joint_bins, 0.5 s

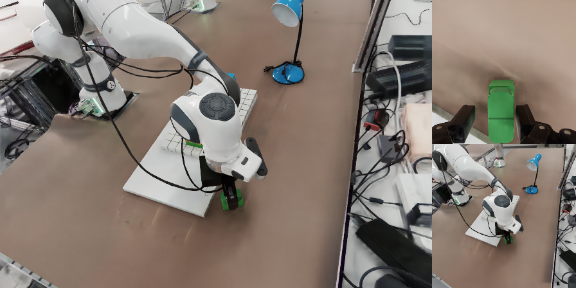R joints -20 50 -4 -77 3 126 -57, 674 -288 37, -2 1 -100, 54 -84 -2, 49. Camera 857 -626 722, -33 57 -75, 92 37 -12

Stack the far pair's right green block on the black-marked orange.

128 128 128 129 128 128 128 178
